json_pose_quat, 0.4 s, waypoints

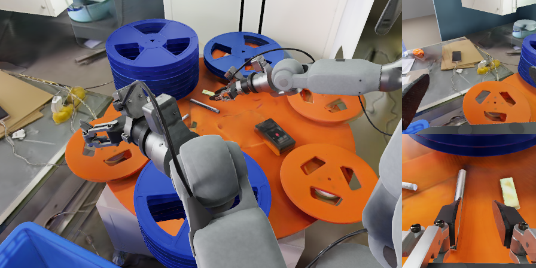R 644 -282 48, 79 13 -60, 15 -99 -1, 37. L 547 220 388, 95 -13 -27, -13 -99 1, 100. Camera 102 478 808, 43 -54 -72, -79 -62 -1
{"right": {"position": [0.644, -0.282, 0.048], "rotation": [0.040, -0.892, -0.065, -0.446], "gripper": 0.037}, "left": {"position": [0.547, 0.220, 0.388], "rotation": [0.044, 0.794, -0.050, 0.604], "gripper": 0.100}}

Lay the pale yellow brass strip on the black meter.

{"right": {"position": [0.675, -0.312, 0.047], "rotation": [0.042, -0.884, -0.083, -0.459], "gripper": 0.043}}
